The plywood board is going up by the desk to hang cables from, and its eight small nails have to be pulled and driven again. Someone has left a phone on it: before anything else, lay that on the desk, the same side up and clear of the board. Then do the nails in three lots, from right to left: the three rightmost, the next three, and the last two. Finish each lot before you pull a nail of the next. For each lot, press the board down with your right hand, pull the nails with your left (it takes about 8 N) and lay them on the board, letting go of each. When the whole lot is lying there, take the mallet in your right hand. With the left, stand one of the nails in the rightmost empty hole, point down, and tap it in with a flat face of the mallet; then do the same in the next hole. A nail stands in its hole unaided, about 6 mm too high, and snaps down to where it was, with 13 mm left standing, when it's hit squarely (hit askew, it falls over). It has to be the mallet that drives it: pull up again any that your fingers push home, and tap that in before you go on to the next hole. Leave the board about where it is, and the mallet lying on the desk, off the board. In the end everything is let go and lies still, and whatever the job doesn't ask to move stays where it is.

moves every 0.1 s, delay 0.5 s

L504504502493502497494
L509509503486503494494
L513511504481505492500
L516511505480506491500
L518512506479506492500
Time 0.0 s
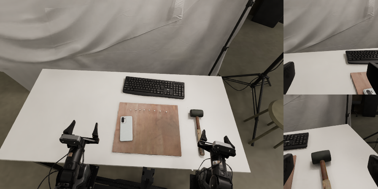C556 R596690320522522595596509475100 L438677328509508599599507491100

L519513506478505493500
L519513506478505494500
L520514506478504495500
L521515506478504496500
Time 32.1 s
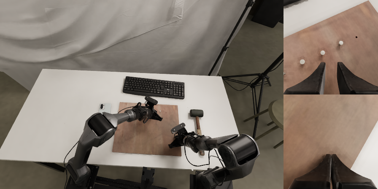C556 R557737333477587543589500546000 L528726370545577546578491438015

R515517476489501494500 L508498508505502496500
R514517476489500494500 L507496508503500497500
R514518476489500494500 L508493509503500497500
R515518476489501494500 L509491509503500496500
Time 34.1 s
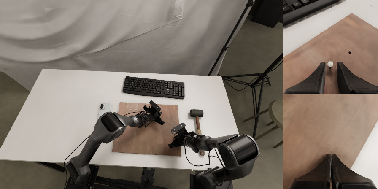C556 R557737333477587543589501546000 L536734374557562554569501427015

R515518476489500494500 L501497500
R514517476489501494500 L501497500
R514517476489501494500 L500497501
R515517476489501494500 L500497501
R514517476489501494500 L501497500
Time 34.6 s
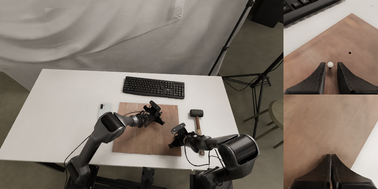C556 R557737333477587543589501546000 L536734374557562554569501427015

R514517476489501494500 L501498500
R515518476489501494500 L501498500
R515518476489501494500
R514517476489501494500
R514517476489501494500
R514517476489501494500
R514517476489501494500
R514517476489500494500 L500500500500499500484
R515517476489500494500 L500500500500500500484
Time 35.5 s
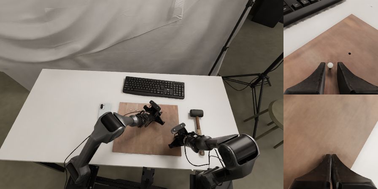C556 R557737333477587543589501546000 L536733374557561554569501427015

R515518476489501494500 L500500500500500500495
R515518476489501493500 L500500500500500500495
R515518476489501493500 L500500500500500500495
R514517476489500494500 L502491502502500498495
R514517476489501494500 L505483504503500496495
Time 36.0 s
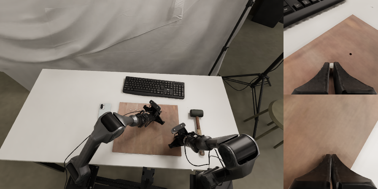C556 R557737333477587543589501546000 L536733374557561555569500428005

R515517476489501494500 L507472506506500494495
R514517476489500494500 L510461509508500492495
R514517476489501494500 L513448511511501489495
R515518476489501494500 L515435514514501486495
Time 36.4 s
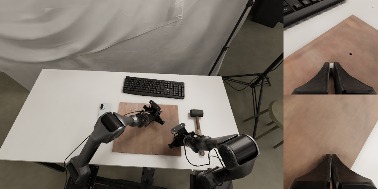C556 R557737333477587543589501546000 L536733374557561555569500428005

R515518476489501494500 L518425515516501483495
R515517476489501494500 L518427515516501483495
R514517476489501494500 L509462507508501491495
R514517476489501494500 L502488502503500497495
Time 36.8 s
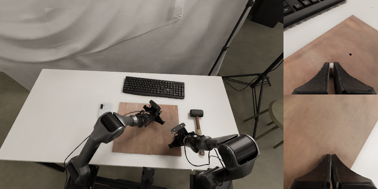C556 R557737333477587543589501546000 L536733374557562555569500428005

R515518476489500494500 L500498501
R515517476489500494500
R515517476489501494500
R515517476489501494500
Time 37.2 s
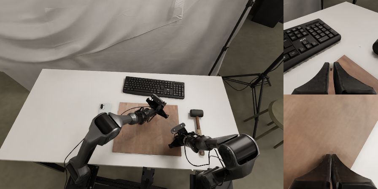C556 R557737333477587543589501546000 L542710378567542562568500427005

R515518476489501494500
R515518476488501494500
R515517476489501494500
R515517476489501494500
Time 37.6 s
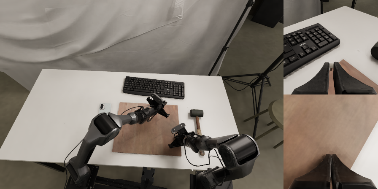C556 R557737333477587543589501546000 L542710378567541562568500427005

R515518476489501494500
R515518476489501494500
R515517476489501494500 L493498496493496503495
R514517476489501494500 L487495491487493506495
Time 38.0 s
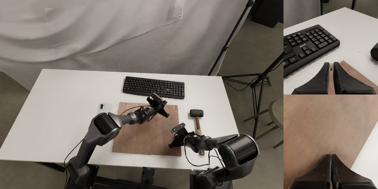C556 R557737333477587543589501546000 L542709378567541562568500427005

R515517476489501494500 L479495485480492507495
R515518476489501494500 L476497480477493507495
R515518476489501494500 L472502476475493507495
R515517476489501494500 L469508474475493507495
R514517476489501494500 L465513475474492507495
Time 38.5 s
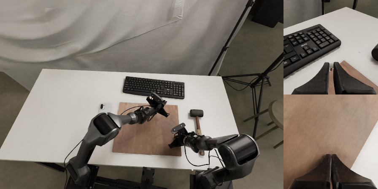C556 R557737333477587543589501546000 L540708378563545563571498430005

R515517476489501494500 L464515475474492507495
R515517476489501494500 L465518476474493507495
R515518476489501494500 L467519476473493505495
R515518476489501494500 L471522477473495504495
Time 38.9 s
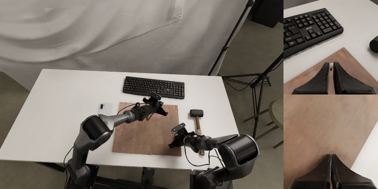C556 R557737333477587543589501546000 L533706372556563554576488436005

R515518476489501494500 L474523478473496503495
R514517476489501494500 L478524481474497502495
R514517476489501494500 L482525483474497500495
R514517476489501494500 L486528486473497499495
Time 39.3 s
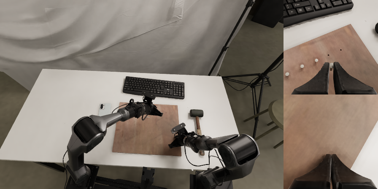C556 R557737333477587543589501546000 L522710366546581537583476450005

R515517476489500494500 L488530487473498498495
R515517476489500494500 L492530489474499497495
R515517476489501494500 L494528491476499496495
R515518476489501494500 L497522492481500497495
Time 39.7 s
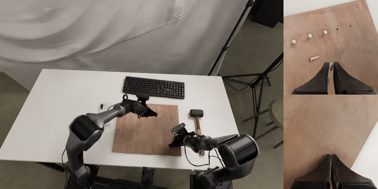C556 R557737333477587543589501546000 L515716362543588519586467460005

R515518476489501493500 L498513493477480498495
R515518476489501494500 L499506494471460501495
R514517476489500494500 L499502495464444503495
R515517476489501494500 L498502496462439503495
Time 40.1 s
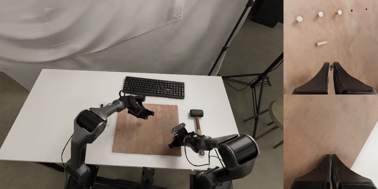C556 R557737333477587543589501546000 L512726361545589498586456474005

R515517476489501494500 L497502496462438504495
R515517476489501494500 L497503496462437504495
R515517476489501494500 L497503496461437504495
R515518476489501494500 L498503496461437504495
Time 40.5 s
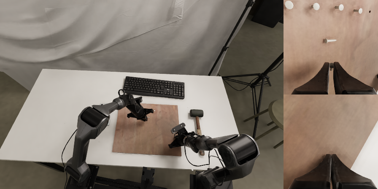C556 R557737333477587543589501546000 L511729360547588491588455516005

R515518475489501494500 L499508496473458503495
R515518476489501494500 L500512495484479502495
R515517476489501494500 L501515495493494501495
R514517476489501494500 L502514496496498500495
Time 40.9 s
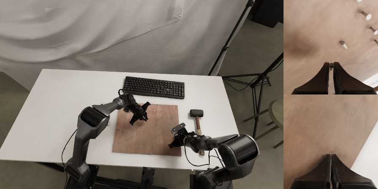C556 R557737333477587543589501546000 L509730359548587492552479583005

R515517476489501494500 L502513496497500500495
R515518476489501494500 L502513495497500501495
R515518476489501494500 L502514494497501501495
R515518476489501494500 L502513494497501501495
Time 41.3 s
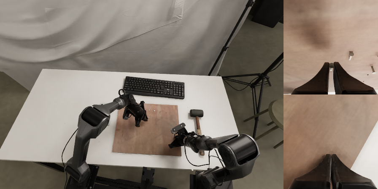C556 R557737333477587543589501546000 L509732358548587491519500598005

R515517476489501494500 L501510495
R514517476489501494500 L500507495
R514517476489501494500 L500505495
R515517476489501494500 L500504495
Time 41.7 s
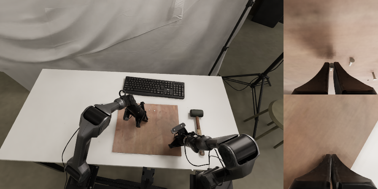C556 R557737333477587543589501546000 L509735358549587491517500599005

R515517476489501494500 L500504495
R515518476489501494500 L500504495
R515518476489501494500 L500504496
R515517476489501494500 L500503497
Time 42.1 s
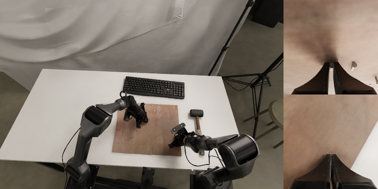C556 R557737333477587543589501546000 L510736358548587491517501599005

R514517476489501494500 L500502498
R515517476489501494500 L499502498
R515518476489501494500 L499502498
R515518476489501494500 L499502498
R515517476489501494500 L499502498
R514517476489501494500 L499502498
R514517476489501494500 L499502498
R515518476489501494500 L499502498
R515518476489501494500 L499502498
R515517476489501494500 L499501498
R514517476489501494500 L499501498
R514517476489501494500 L499501498
R515517476489501494500 L499502498
R515517476489501494500 L499501498
R515518476489501494500 L499501498
R515518476489501494500 L500501499
R515518476489501494500
R514517476489501494500 L500501499500500500514
R514517476489501494500 L500501499500500500511
R515517476489501494500 L500501500500500500507
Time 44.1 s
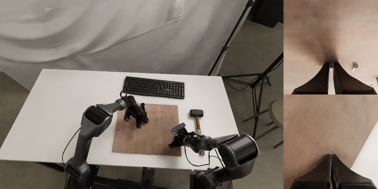C556 R557737333477587543589501546000 L510737358548587490518502598007

R515517476489500494500 L500501503
R515517476489500494500 L499501503
R515518476489501494500 L499501503
R515518476489501493500 L500498503
R515518476489501493500 L500494502
R514517476489501494500 L500487503
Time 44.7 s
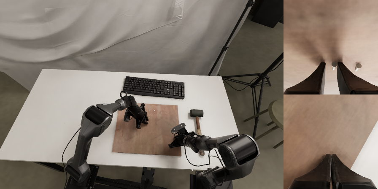C556 R557737333477587543589501546000 L510737357548587488518503598016

R514517476489501494500 L499479503
R515517476489501494500 L500480503513520498500
R515517476489501494500 L501480503525541496500
R515518476488501494500 L503481505534557493500
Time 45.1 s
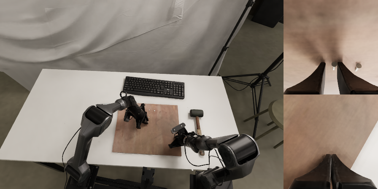C556 R557737333477587543589501546000 L510737357548587488518503598016

R515518476488501494500 L503482506537563493500
R515517476489501494500 L503483505538564493500
R515517476489501494500 L503484505538564493500
R515517476489501494500 L503484506539565492500
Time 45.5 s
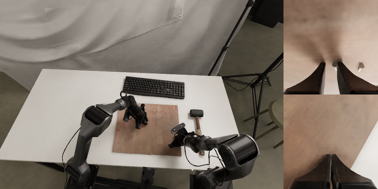C556 R557737333477587543589501546000 L509736356547587487534496594016

R515518476488501494500 L503484506539565492500
R515518476488501494500 L503480507534545499500
R515518476489501494500 L504476508529525504500
R515517476489501493500 L505474512527510506500
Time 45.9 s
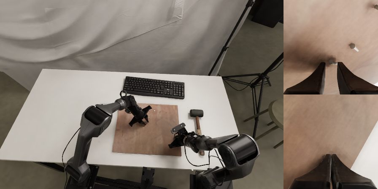C556 R557737333477587543589501546000 L511735358546588485583464543016

R515517476489501493500 L506474516528506505500
R514517476489500494500 L507475519528504504500
R515518476489501494500 L508475521528503503500
R515518476488501494500 L510475523529504501500
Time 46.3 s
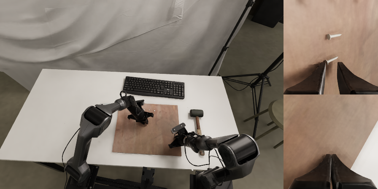C556 R557737333477587543589501546000 L512733356541590488588457479016

R515517476489501494500 L512475525529504500500
R515517476489501494500 L514475527528505497500
R515517476489501494500 L516475528528506494500
R515518476489501494500 L518476529528508493500
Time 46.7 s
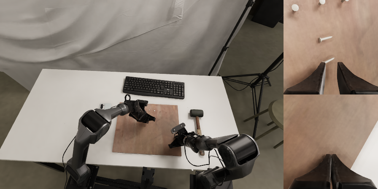C556 R557737333477587543589501546000 L514730358534593512588473461016

R515518476489501494500 L519477530528509493500
R515517476489501494500 L519480529529509494500
R514517476489501494500 L518485527528509495500
R515517476489501494500 L517490525527511494500
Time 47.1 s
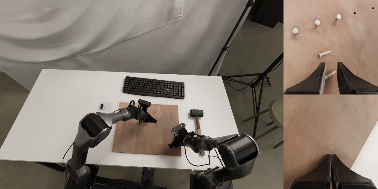C556 R557737333477587543589501546000 L516729362534589530586483451016

R515518476489501494500 L516492523524511491500
R515518476489501494500 L516494517517509491500
R515517476489501494500 L513493514511505492500
R514517476489501494500 L509491513506501494500
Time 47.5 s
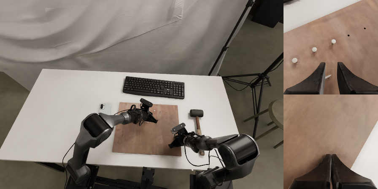C556 R557737333477587543589501546000 L520728369542577548580494440016

R514517476489501494500 L508488513505500494500
R515517476489500494500 L510487513505500495500
R515518476489500494500 L510489514504500495500
R515518476489501494500 L509492512504500496500
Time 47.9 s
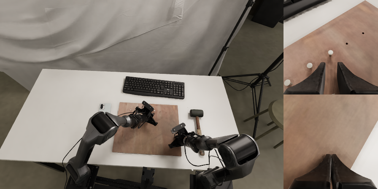C556 R557737333477587543589501546000 L524733371551566554572501431016

R515517476489501494500 L508494511503499497500
R515517476489501494500 L506494509503499498500
R514517476489501494500 L504494507
R515518476489501494500 L503494506
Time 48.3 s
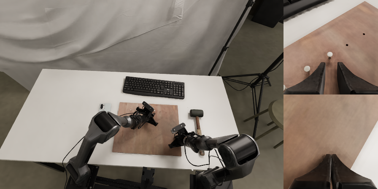C556 R557737333477587543589501546000 L525734372553564555572500431016

R515518476489501494500 L503494505
R515517476489501494500 L503494505
R514517476489501494500 L503494505
R515517476489501494500 L503494504
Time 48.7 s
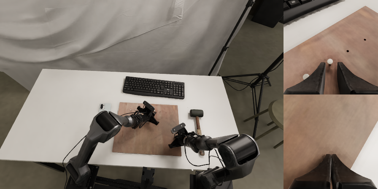C556 R557737333477587543589501546000 L526734374554563557572500431016

R515518476489501494500 L503495504
R515518476489501493500 L502495503
R515517476489501494500 L502495503
R514517476489500494500 L502495502
R515517476489501494500 L501496502
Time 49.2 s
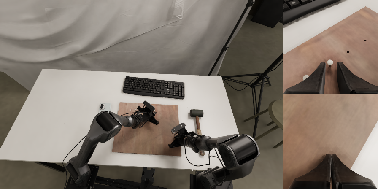C556 R557737333477587543589501546000 L526734374554562557572501431016

R515518476489501494500 L501496501
R515518476489501494500 L501496501
R515518476489501494500 L501496501
R514517476489501494500 L501496501
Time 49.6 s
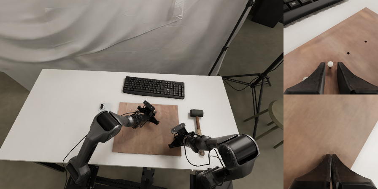C556 R557737333477587543589501546000 L527734374554562557573501431016

R514517476489501494500 L501496501
R514517476489501494500 L501497501
R514517476489501494500 L501497501
R515517476489501494500 L501497501
R515517476489500494500 L500497501
R515518476489500494500 L500498501
R515518476489501494500 L500498501
R515517476489501493500 L500498500
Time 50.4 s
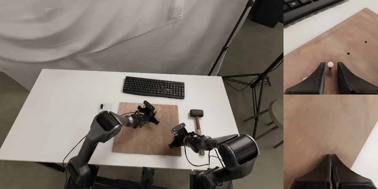C556 R557737333477587543589501546000 L527734374554562557573501431016

R515517476489501494500 L500498500
R514517476489501494500
R515518476489501494500
R515518476489501494500
R514517476489501494500
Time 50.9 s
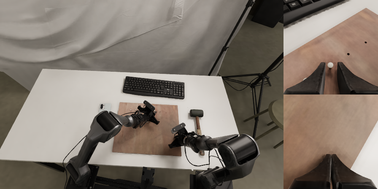C556 R557737333477587543589501546000 L527734375554562557573501431016

R514517476489501494500 L500500500500500500484
R515517476489501494500 L500500500500500500484
R515517476489501494500 L500501500500501500495
R515518476489501494500 L501500499500501500495
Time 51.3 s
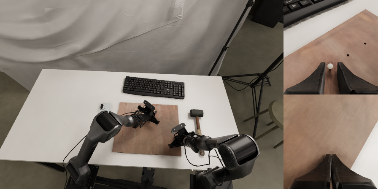C556 R557737333477587543589501546000 L527733375554562557573501431016

R515518476488501494500 L501500499500501500495
R515518476489501494500 L503493501502501498495
R515517476489501494500 L505485504504501496495
R514517476489501494500 L507475506506501494495
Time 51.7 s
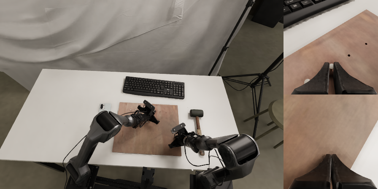C556 R557737333477587543589501546000 L527733375554562557573501431005

R514517476489501494500 L509464508508500492495
R515517476489501494500 L512452511511500489495
R515517476489501494500 L515439513514501487495
R515518476489501494500 L518430515517501485495
R515518476488501493500 L520424517519501483495
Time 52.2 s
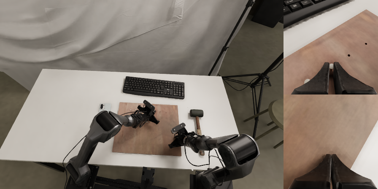C556 R557737333477587543589501546000 L527733375554562557573500431005

R515518476489501493500 L511455511511501489495
R515517476489501494500 L504484504504500496495
R515517476489501494500 L501496502
R515518476488501494500 L500498502
